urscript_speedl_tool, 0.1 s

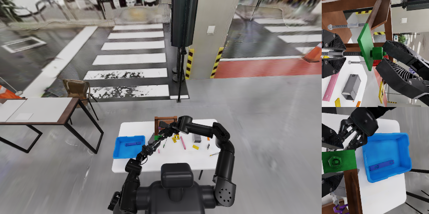R -44 1081 572, -60 80 8, 12 -1 99, 44. L -54 1173 568, 69 13 72, 72 0 -69, 13. Camera 1376, -2 76 65, 100 3 0

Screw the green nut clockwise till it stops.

speedl(in_tool([0.007, 0.005, 0.000, 0.40, 0.06, -0.54]), a=5) # right
rq_move(144) # right
speedl(in_tool([0.000, 0.000, 0.000, 0.00, 0.00, 0.00]), a=5) # left
rq_move(255) # left
